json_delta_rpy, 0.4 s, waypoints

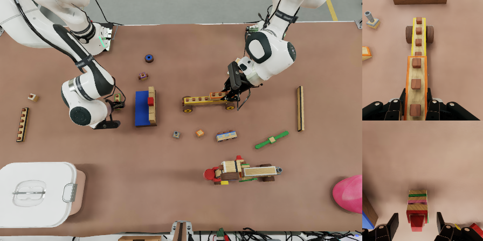R 403 -336 50, -54 -3 -84, 7 -100 -1, 63. L 387 218 98, 5 -54 -84, -100 -5 -2, 32. Camera 830 28 933, -35 -2 -94, 0 100 -2

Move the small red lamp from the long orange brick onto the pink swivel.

{"right": {"position": {"x": 0.1, "y": 0.0, "z": 0.0}, "rotation": {"roll": 0.1, "pitch": 0.0, "yaw": 0.0}}, "left": {"position": {"x": -13.3, "y": 8.5, "z": -27.2}, "rotation": {"roll": 1.4, "pitch": 2.0, "yaw": 0.1}, "grip": 0.00}}
